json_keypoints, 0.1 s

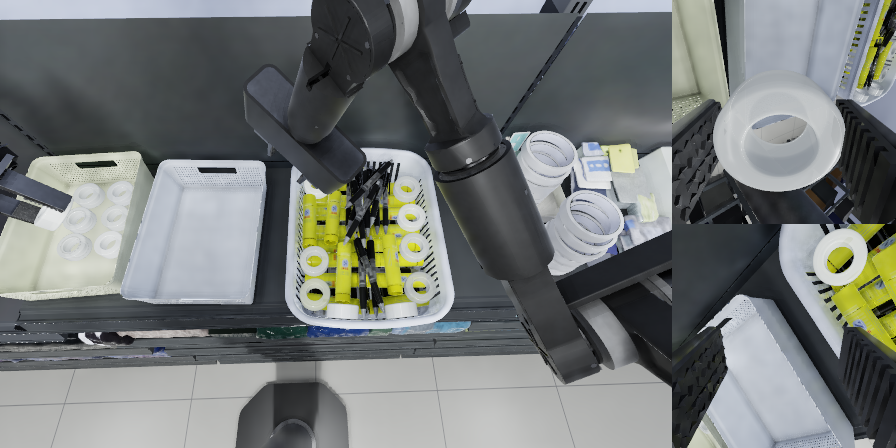R 547 -123 178, 35 25 -90, -56 -72 -41, 52. L 464 181 195, -9 -64 -77, 9 -77 63, 49. Camera 256 -177 554, 45 -3 -89, -3 -100 2
{"right": {"points": [505.5, -152.9, 286.0, 567.4, -97.0, 192.5, 527.3, -149.1, 162.7]}, "left": {"points": [474.4, 257.0, 286.8, 467.2, 154.3, 216.3, 461.0, 207.2, 173.1]}}

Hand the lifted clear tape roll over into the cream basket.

{"right": {"points": [507.9, -153.9, 278.3, 576.1, -112.1, 182.1, 546.9, -173.4, 161.0]}, "left": {"points": [467.8, 272.9, 296.0, 457.7, 197.3, 199.1, 452.5, 249.1, 176.0]}}
